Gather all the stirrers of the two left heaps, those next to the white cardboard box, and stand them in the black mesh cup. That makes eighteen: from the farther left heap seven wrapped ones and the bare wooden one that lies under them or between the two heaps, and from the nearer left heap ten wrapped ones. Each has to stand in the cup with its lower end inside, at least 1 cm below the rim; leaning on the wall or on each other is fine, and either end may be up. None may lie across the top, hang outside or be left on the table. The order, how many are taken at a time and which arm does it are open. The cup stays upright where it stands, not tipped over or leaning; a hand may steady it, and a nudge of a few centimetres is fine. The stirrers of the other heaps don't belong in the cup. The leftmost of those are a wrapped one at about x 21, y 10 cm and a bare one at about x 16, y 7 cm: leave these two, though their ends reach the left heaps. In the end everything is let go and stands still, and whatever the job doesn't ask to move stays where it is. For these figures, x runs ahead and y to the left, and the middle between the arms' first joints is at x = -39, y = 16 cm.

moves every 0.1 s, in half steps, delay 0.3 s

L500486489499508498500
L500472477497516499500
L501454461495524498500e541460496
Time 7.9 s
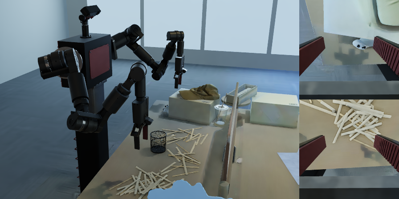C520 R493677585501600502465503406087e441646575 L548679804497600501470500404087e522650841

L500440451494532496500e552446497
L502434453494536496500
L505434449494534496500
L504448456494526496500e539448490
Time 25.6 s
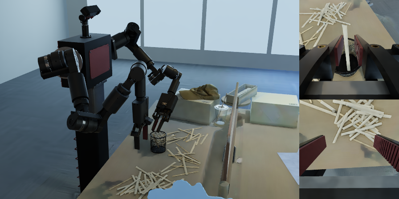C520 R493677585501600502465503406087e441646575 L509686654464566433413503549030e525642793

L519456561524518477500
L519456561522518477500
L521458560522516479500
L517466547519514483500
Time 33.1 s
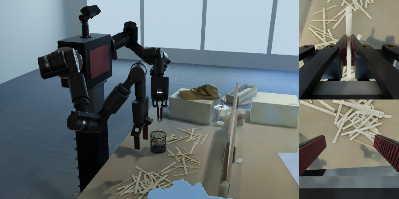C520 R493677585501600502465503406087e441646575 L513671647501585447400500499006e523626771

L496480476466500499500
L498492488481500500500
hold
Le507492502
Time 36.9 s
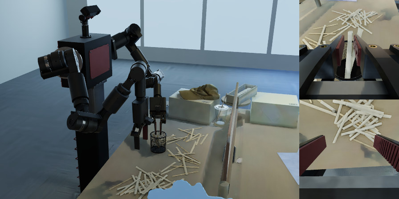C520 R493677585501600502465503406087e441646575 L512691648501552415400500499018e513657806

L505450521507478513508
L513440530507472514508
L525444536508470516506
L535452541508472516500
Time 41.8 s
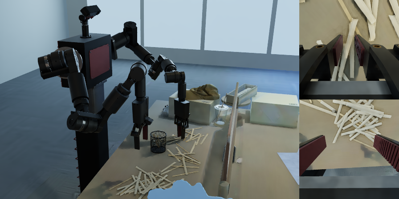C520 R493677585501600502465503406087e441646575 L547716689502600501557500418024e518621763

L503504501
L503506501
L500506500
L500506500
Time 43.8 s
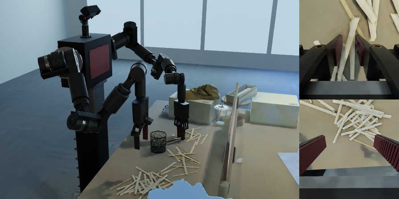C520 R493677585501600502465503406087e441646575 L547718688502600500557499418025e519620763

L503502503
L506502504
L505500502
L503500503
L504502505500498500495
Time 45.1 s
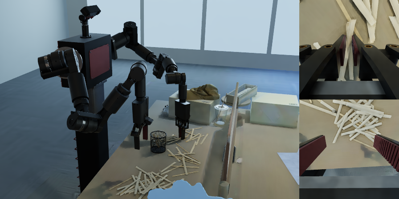C520 R493677585501600502465503406087e441646575 L548718689501600500558499418010e521618764

L501502502501500502495
L498502501501500502495
L501502502500500500506
hold
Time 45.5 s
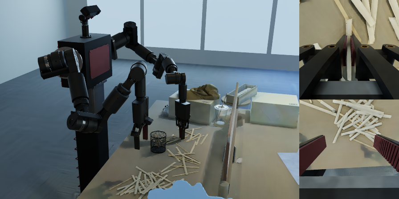C520 R493677585501600502465503406087e441646575 L548718689501600500558500418006e520618763

hold
hold
hold
L497484499
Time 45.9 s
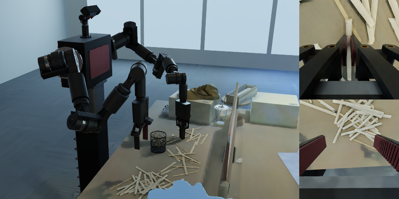C520 R493677585501600502465503406087e441646575 L549718689501600500557499418006e520618763

L494466496
L491466486498518494500
L490472478495534491500
L486474477495536491500
L485474476495534491500
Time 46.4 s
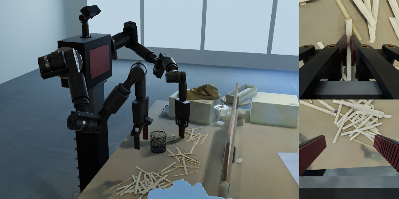C520 R493677585501600502465503406087e441646575 L547714688502600500553499415006e522617764

L484474474495536491500
L484474472497536491500
L484474472496534489500
L483474470494534489500
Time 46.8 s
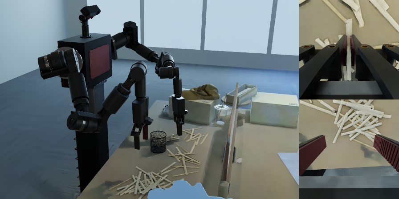C520 R493677585501600502465503406087e441646575 L543709683508600495528493404006e524616766

L482474472495536491500
L482474472495536491500
L484474472495536491500
L484474472495536491500e510482503
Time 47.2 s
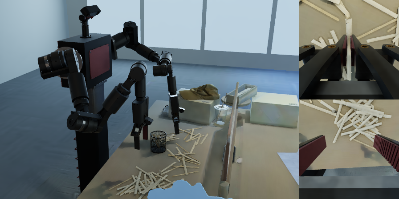C520 R493677585501600502465503406087e441646575 L539704677513599489501489401006e525614767

L484474472495534491500e510482503
L484474472495534491500
L484474472495534491500
L484474472495534491500
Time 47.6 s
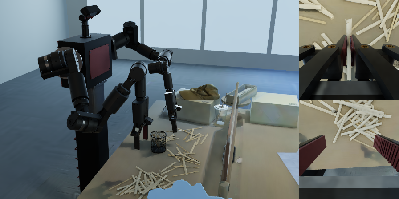C520 R493677585501600502465503406087e441646575 L536699672515597483476487404006e527612768

L482472472495536491500
L482472472495536491500
L484474472495534491500
L484474472495534491500
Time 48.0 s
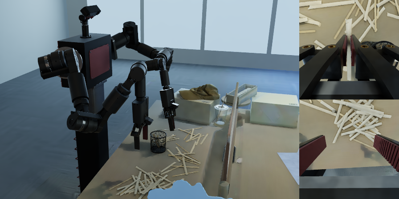C520 R493677585501600502465503406087e441646575 L532694666515596475450486414006e528610768

L482474472495534491500
L482474472495534491500
L482474472495534491500
L482474472495534491500
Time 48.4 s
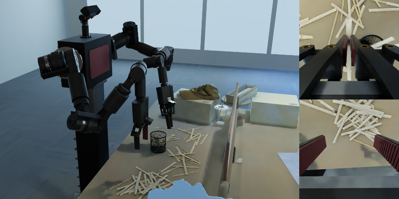C520 R493677585501600502465503406087e441646575 L528688660514594468428487432006e529608768

L482474472495534491500
L482474472495534491500
L481472471493534492500
L483472470494534494500
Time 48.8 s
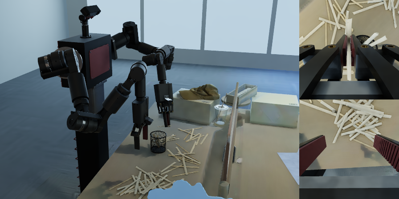C520 R493677585501600502465503406087e441646575 L524683654511591461411491454006e529606768

L484474472495534493500
L482474472495534491500
L482474472487526494500
L482474472480516497500
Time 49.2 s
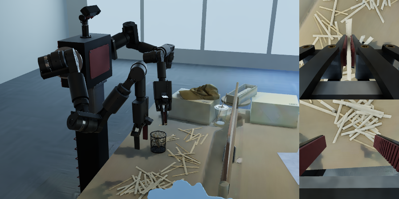C520 R493677585501600502465503406087e441646575 L521677647505589455401497484006e530604768

L482474472471508497500
L485476476465502497500
L486480477463502498500
L484482480466502499500
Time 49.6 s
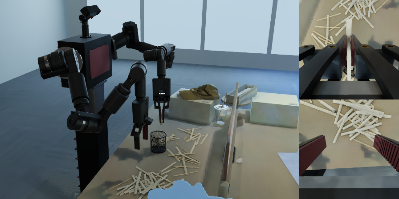C520 R493677585501600502465503406087e441646575 L516670640501581442400500498006e532606772

L493492492483500500500
hold
hold
hold
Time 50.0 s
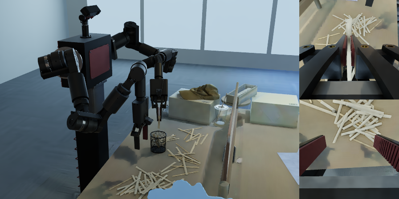C520 R493677585501600502465503406087e441646575 L512667637500567426400499499006e535615781

hold
L500510506494500500500
L500520511489500500500
L500522511494502500500
L500522513494500500500
L501522515491500499500
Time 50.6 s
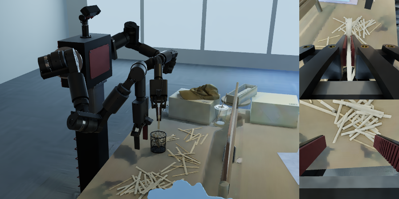C520 R493677585501600502465503406087e441646575 L513668637501563423400500498006e535618784

L500522513493500498500
L500524513492500501500
L500524513490500501500
L500524513492500501500
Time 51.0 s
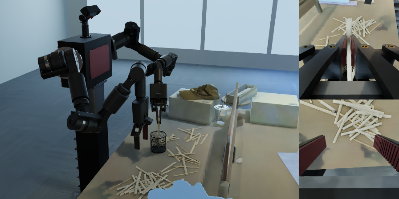C520 R493677585501600502465503406087e441646575 L513672639501559419400500499006e535625791

L498522511494500500500
L500526513496500499500
L500524511
L500522511
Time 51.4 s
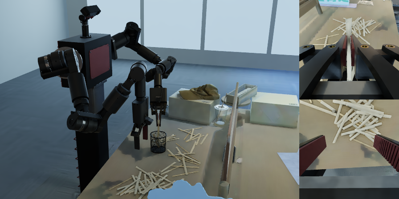C520 R493677585501600502465503406087e441646575 L513676642501554416400500499006e533632796

L500526511
L501524508
L500522506
L499526509
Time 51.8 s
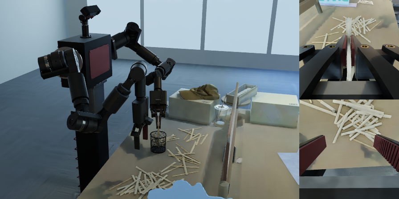C520 R493677585501600502465503406087e441646575 L512681644501553415400500499006e532636800

L499522509
L499510504498500501515
L500502500498500501515
L500502500500500500512
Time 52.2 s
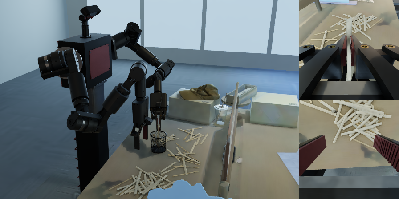C520 R493677585501600502465503406087e441646575 L513685645501553415400500499006e531638802

hold
hold
hold
hold
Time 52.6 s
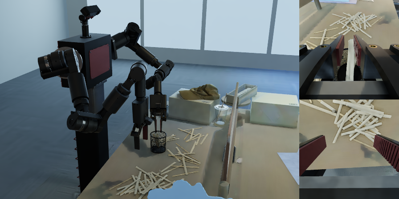C520 R493677585501600502465503406087e441646575 L512686646501552415400500499019e530639802

L500484506504492505500
L500466513506482511500
L501450521508476512495
L503446527511474513495
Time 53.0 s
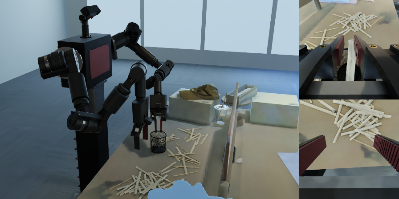C520 R493677585501600502465503406087e441646575 L514686647503554416400499496019e530639802

L507448532510474516494
L511452537510474516500
L513458542512472515500
L515458543510472516500
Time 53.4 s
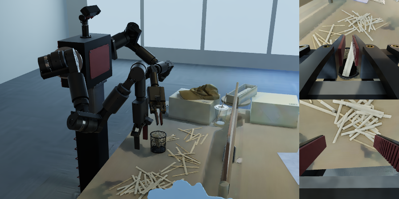C520 R493677585501600502465503406087e441646575 L515675652512561421404489476013e530638798

L516458545509474514500
L517460547511472513500
L513464538508476512500
L510470528508484510500
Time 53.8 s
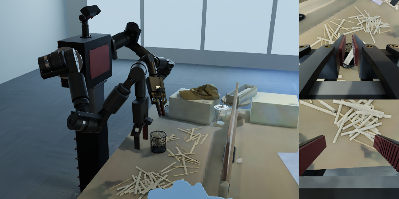C520 R493677585501600502465503406087e441646575 L518667662521569430413480455013e530635793

L505484515504492505500
L501492502
hold
hold
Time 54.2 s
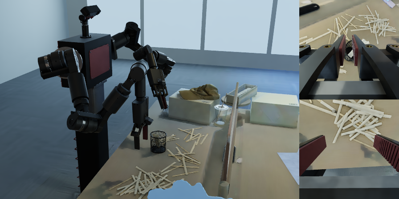C520 R493677585501600502465503406087e441646575 L521661668525573437421477442013e531632789

L502506499501498502500e499500496
L509524497505490509500e496500489
L520546497510480516500e491498480
L527566497514472523500e486498473
L530580502518464528500e484496465
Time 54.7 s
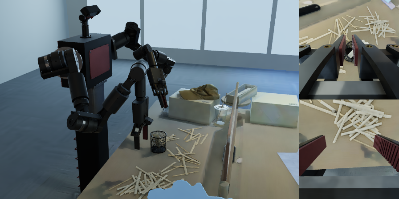C520 R493677585501600502465503406087e441646575 L521663668525575439424476440013e530631787

L528592507519456529500e480496460
L522598515521452531500e477494457
L517600524524448532500e473494454
L509596531524446532500e471492455
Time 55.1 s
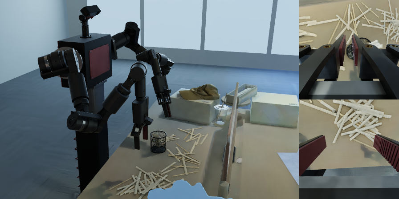C520 R493677585501600502465503406087e441646575 L528680668523586455450471419013e527631781

L500590536525446529500e470492457
L495580540524448527500e470492457
L489568542523450524500e473492465
L484558539519456519500e474494469
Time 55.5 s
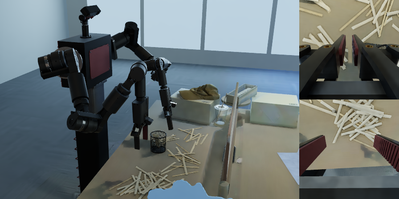C520 R493677585501600502465503406087e441646575 L531701675515597480494480402013e522629773

L484544533515464514500e479496476
L486532526512474511500e483494481
L491518516508486506500e489496487
L498506505503494503500e495498493
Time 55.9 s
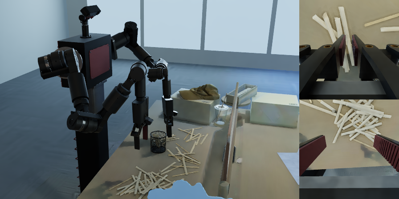C520 R493677585501600502465503406087e441646575 L528713684504600497529496404013e517628766

hold
hold
hold
hold
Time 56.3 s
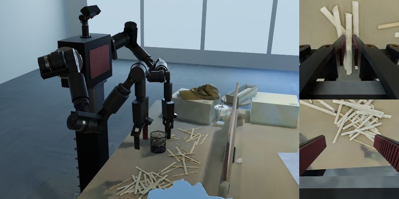C520 R493677585501600502465503406087e441646575 L527715686501600500536500407013e515628764

L501500502
L503500503
L505500502
L505500502
L505500502e514486504
L505500502e517484505
L508498504
L506500504
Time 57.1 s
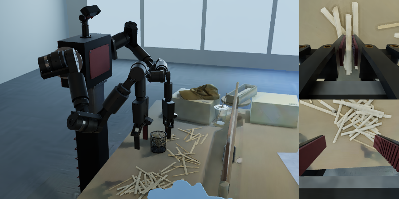C520 R493677585501600502465503406087e441646575 L527716686500600501536501407013e516627765

L505500502
L505500502
hold
L501502502e509488501
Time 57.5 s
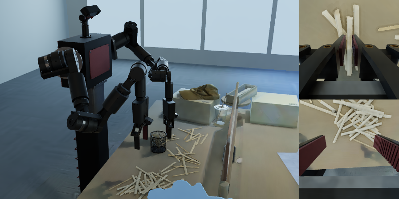C520 R493677585501600502465503406087e441646575 L529715686501600501536500407013e518626765

L500504500e509486501
L504504501
L504504501
L500504500
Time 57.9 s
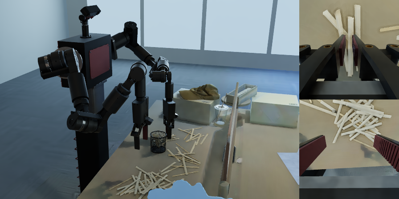C520 R493677585501600502465503406087e441646575 L528716687501600501535500407013e518625766

L500506500
L500506500
L500504500e506490500
L500504500e508488499
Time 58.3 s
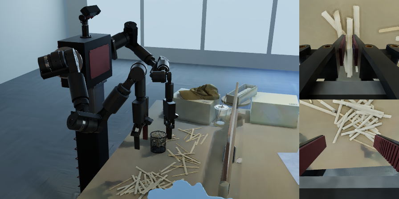C520 R493677585501600502465503406087e441646575 L529716687501600500536500407013e519624766

L503504501
L501504502
L500504500
L500506500
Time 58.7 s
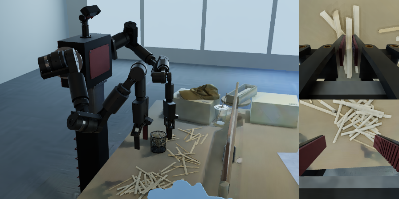C520 R493677585501600502465503406087e441646575 L529717686501600500535500406013e520623765

L500500500
L500500500
L500500500
L498498501
L499498503
hold
L500500500500500500495
L502502499500500500495
L502502499502500499495
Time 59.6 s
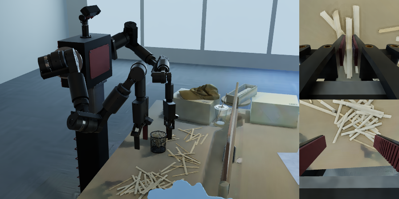C520 R493677585501600502465503406087e441646575 L529717686501600500535500406013e520623766

L500502500502500499495
hold
hold
L500500500500500500506
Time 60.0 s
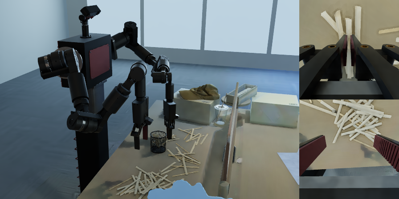C520 R493677585501600502465503406087e441646575 L529717686501600501536500407006e520622765

L500480500
L500460500
L497452492497508497500
L497446484496516495500
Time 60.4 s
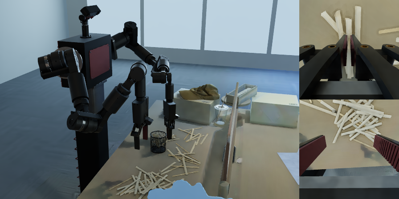C520 R493677585501600502465503406087e441646575 L529717687501600502535501407006e520622765

L495458479495528493500
L493468475493534492500
L493472475493534492500
L493474475495534491500e511478500
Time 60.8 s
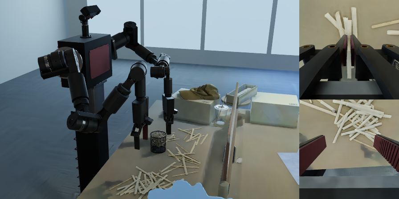C520 R493677585501600502465503406087e441646575 L528707684504600499524498403006e522619765

L492476471494534489500e510476499
L494474470492534490500
L494474472493534492500
L494474472493534492500
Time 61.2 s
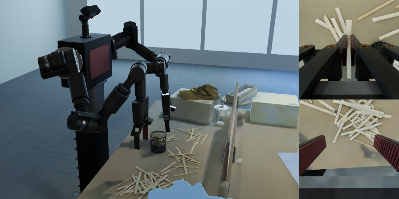C520 R493677585501600502465503406087e441646575 L526702679510599493497493400006e523616765

L493474473493534492500
L493474473495534491500
L493474473494534489500
L490474472492534490500
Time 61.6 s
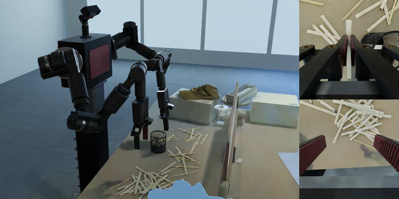C520 R493677585501600502465503406087e441646575 L524696673512598485470489405006e525613766

L493474473493534492500
L493474473493534492500
L493474473493534492500
L493474473495534491500
